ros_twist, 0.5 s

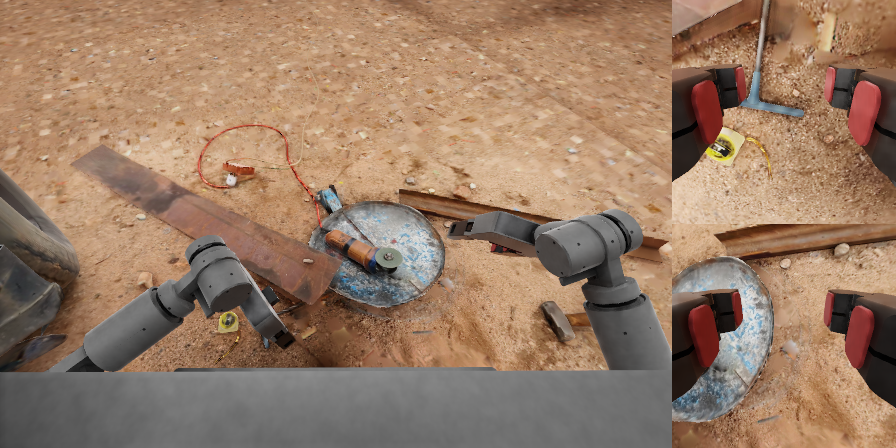R 634 -391 206, 53 0 -85, -29 -94 -18, 106. L 448 164 63, 8 -10 -99, -82 -57 -1, 106. Base. Camera 139 0 951, 59 0 -80, 0 -100 0

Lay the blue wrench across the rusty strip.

right_twist: {linear: {x: 0.000, y: 0.000, z: 0.000}, angular: {x: 0.00, y: 0.00, z: 0.00}}
right_gripper: {position: 0.106}
left_twist: {linear: {x: 0.026, y: 0.007, z: 0.003}, angular: {x: 0.01, y: 0.00, z: 0.00}}
left_gripper: {position: 0.106}
cmd_vel: {linear: {x: 0.000, y: 0.000}, angular: {z: 0.000}}
